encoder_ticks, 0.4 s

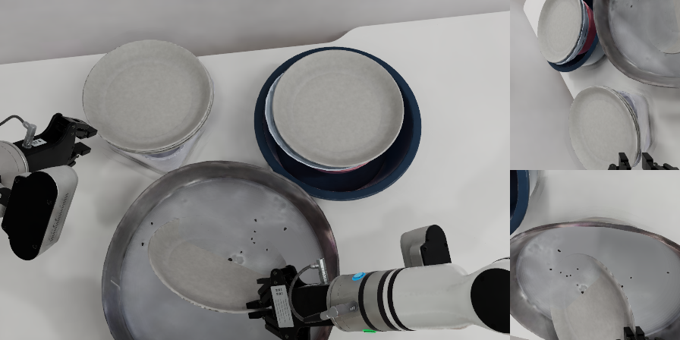R joints 86 76 -11 112 -20 -19 92, 256 38 175, 13 64 -76, -97 -6 -23, 4. L joints -75 -61 26 -70 129 26 24, 495 227 191, 48 -42 -77, -59 49 -64, 20. Camera 167 54 939, 32 -5 -95, -14 -99 0
3022,2916,1919,3328,1825,1836,3091,4,1190,1356,2344,1252,3520,2342,2320,20

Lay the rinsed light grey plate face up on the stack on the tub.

3254,2935,1834,3450,1976,1643,3061,0,1204,1502,2256,1024,3485,2250,2447,20
